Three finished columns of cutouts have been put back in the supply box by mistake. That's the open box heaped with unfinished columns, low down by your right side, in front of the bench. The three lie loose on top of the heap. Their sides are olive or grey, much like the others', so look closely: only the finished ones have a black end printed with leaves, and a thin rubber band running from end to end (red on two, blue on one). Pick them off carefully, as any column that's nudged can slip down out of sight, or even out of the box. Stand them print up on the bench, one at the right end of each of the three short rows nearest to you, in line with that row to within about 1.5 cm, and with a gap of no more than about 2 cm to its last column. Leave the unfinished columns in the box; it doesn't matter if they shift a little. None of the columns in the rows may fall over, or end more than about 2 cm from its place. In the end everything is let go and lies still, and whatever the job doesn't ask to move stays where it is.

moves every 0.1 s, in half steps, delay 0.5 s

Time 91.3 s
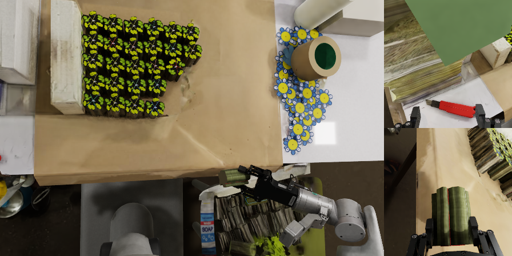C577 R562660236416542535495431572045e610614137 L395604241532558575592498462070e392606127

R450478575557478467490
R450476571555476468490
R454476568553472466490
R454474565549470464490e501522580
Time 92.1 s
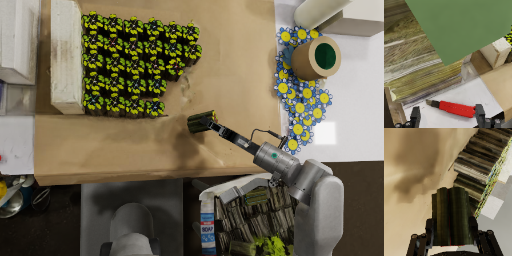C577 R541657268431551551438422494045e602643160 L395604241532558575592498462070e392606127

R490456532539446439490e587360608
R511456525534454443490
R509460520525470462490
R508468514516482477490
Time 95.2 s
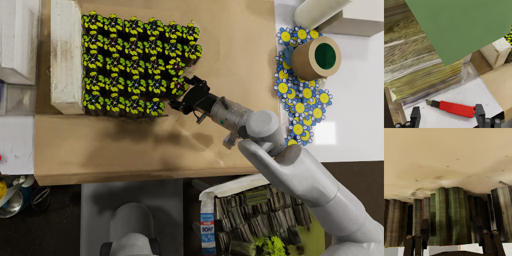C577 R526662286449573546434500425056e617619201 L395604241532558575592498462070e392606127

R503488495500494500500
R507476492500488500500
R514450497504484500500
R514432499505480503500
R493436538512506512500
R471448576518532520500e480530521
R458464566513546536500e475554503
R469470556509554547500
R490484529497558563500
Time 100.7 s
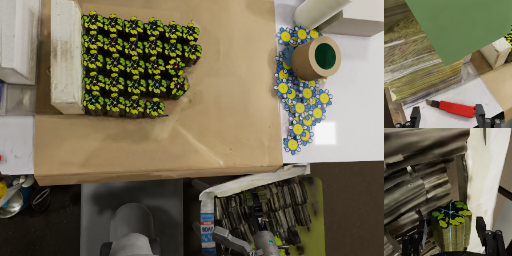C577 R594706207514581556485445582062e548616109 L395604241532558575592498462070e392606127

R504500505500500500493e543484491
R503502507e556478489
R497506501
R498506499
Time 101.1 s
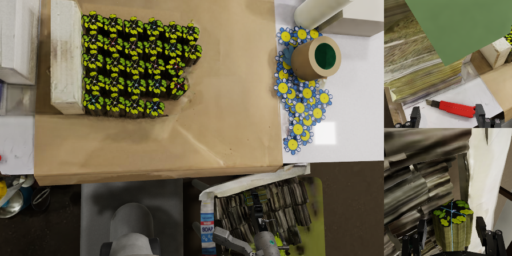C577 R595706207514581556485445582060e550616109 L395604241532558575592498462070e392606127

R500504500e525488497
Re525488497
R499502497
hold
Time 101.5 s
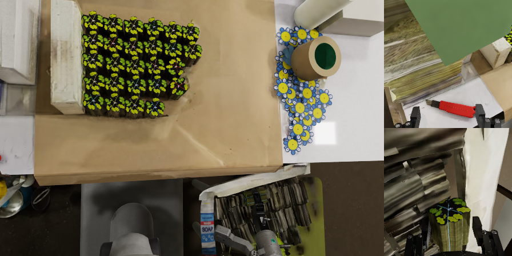C577 R595706209514581557485445582054e555614108 L395604241532558575592498462070e392606127

hold
hold
hold
R500500500500500500477
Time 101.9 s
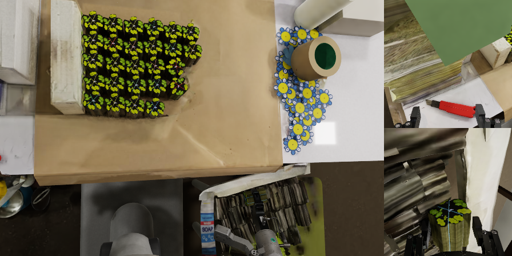C577 R595707209514581557485445582053e558613107 L395604241532558575592498462070e392606127

R500500500500500500477
R500500500500500500484
R500500500500500500487
R500500500500500500487
R500500500500500500487
hold
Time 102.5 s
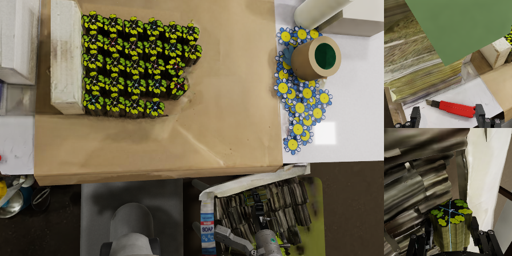C577 R595707208514581556485445582045e559612107 L395604241532558575592498462070e392606127

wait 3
R501490494500496504490
R502480489498494511490
R510458480498488520490
R512442477498482527490e548448494
R509414496523496539490
R499394521547514554490
R490380520559518554490e455498494
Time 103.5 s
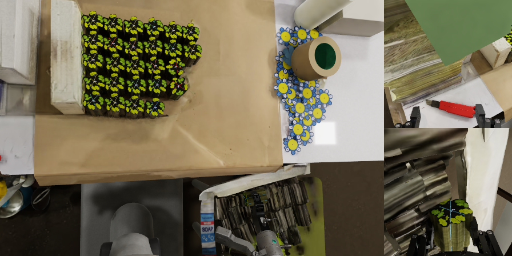C577 R595706208511582557486445582044e560611107 L395604241532558575592498462070e392606127

R482372515562518549490e440508494
R469370524560516543490
R458376531554510537490
R439402559541500536490
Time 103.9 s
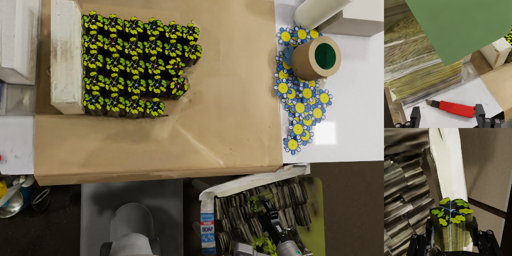C577 R594687209484568571505428570044e564603106 L395604241532558575592498462070e392606127

R425426586532492536490e539518505
R411458605517484534490
R407478612505480534490
R400490612497474533490
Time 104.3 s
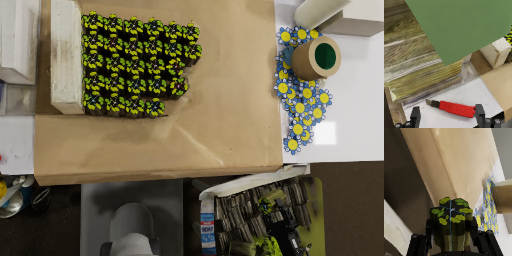C577 R588661214476525594536413533044e559604105 L395604241532558575592498462070e392606127

R398494611489472533490e611576560
R393494608479468534490e616574582
R391490607472468535490
R388494596460466539490
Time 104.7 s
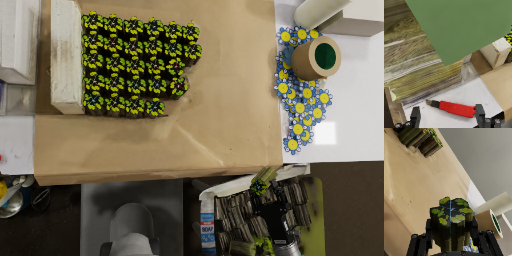C577 R573652233467506594556421525044e568609109 L395604241532558575592498462070e392606127

R388494585451466543490
R407496565451468536490
R426494553455472529490
R452492537468482518490
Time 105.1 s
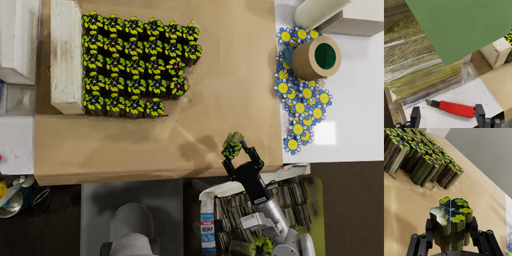C577 R556654252451510587568442545044e588620120 L395604241532558575592498462070e392606127

R471488525482488510490
R487490511492492505490
R496492507
R499496502
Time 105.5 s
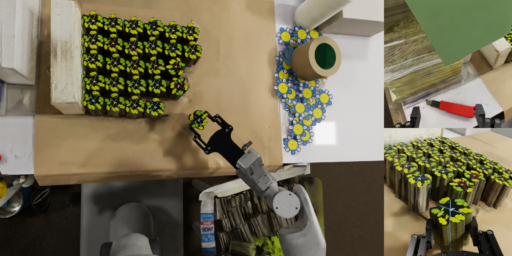C577 R536656266430522568566486573044e605631144 L395604241532558575592498462070e392606127

hold
hold
R488504504501504503506
R479512508500510504500
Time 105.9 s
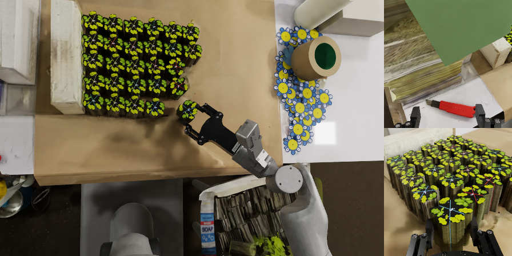C577 R531655270423525559561501579044e609634155 L395604241532558575592498462070e392606127

R469518509502508501500
R464522509502504497500
R478518505501504498500
R491514504
R497508501502502501514
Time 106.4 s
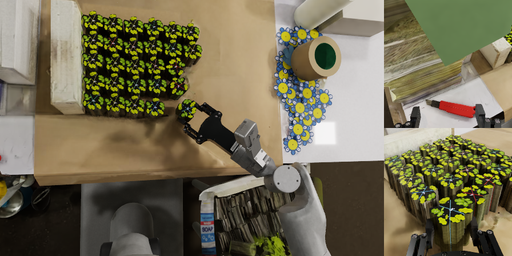C577 R530657271425525562564501577044e608636156 L395604241532558575592498462070e392606127

R499502502500502500514
R500500500500502500511
hold
hold
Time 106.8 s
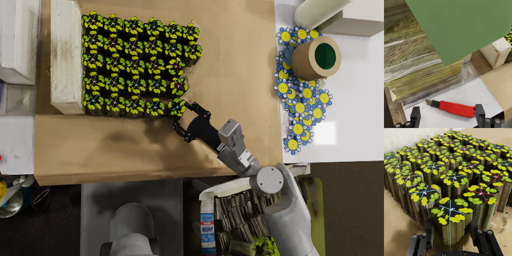C577 R525661272427526564566500575044e605639156 L395604241532558575592498462070e392606127

hold
hold
hold
hold
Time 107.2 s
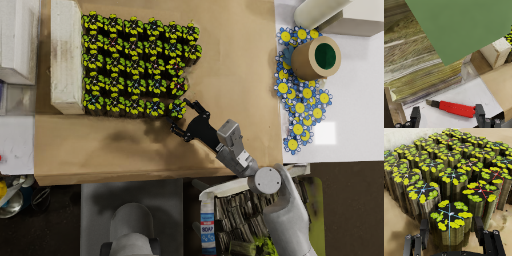C577 R525662272428526564567500575057e605639155 L395604241532558575592498462070e392606127

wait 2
R512492491
R524484479
R537460466499486502500
R545442460499474502500
R541450475500476496500
R527468486499480495500
R515486495499490497500
R508496502
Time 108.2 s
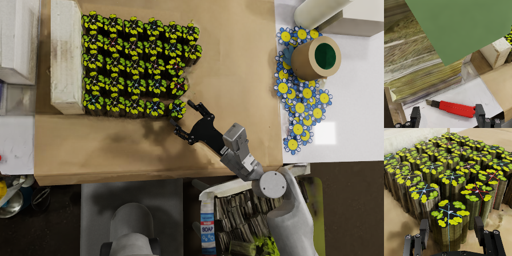C577 R529656268425524561564501577057e607635153 L395604241532558575592498462070e392606127

hold
hold
hold
hold
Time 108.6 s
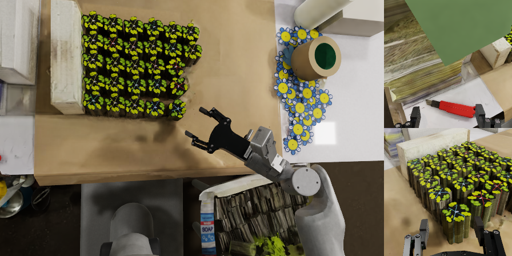C577 R534648264417525550552500585057e612628154 L395604241532558575592498462070e392606127

hold
hold
hold
hold
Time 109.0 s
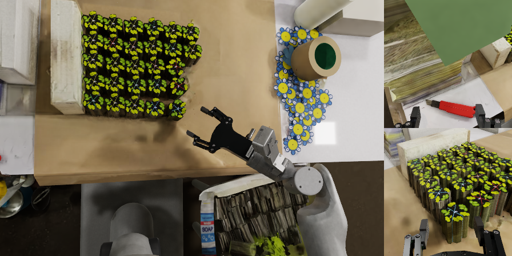C577 R535648264417525551552500585057e613628154 L395604241532558575592498462070e392606127

hold
hold
hold
hold
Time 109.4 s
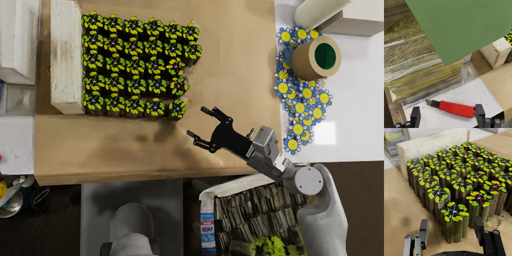C577 R535648265417525551552500585057e613628154 L395604241532558575592498462070e392606127

hold
hold
hold
hold
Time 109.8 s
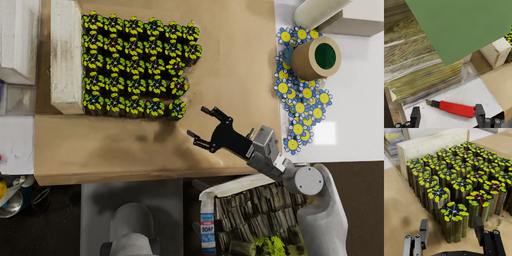C577 R535648265417525551552500585057e613628154 L395604241532558575592498462070e392606127

done
